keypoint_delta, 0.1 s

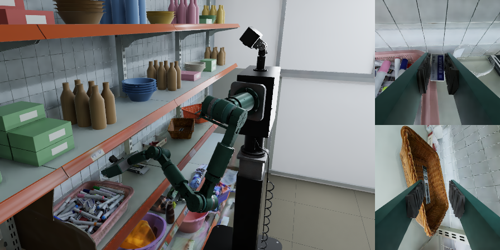R 76 644 1966, -88 37 -30, -45 -86 24, 36. L -378 645 1142, -79 50 36, 42 0 91, 20. Camera 779, 0 34 94, 100 0 0

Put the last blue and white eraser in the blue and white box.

R505500498498498503502505501 L505502511493500483509500519
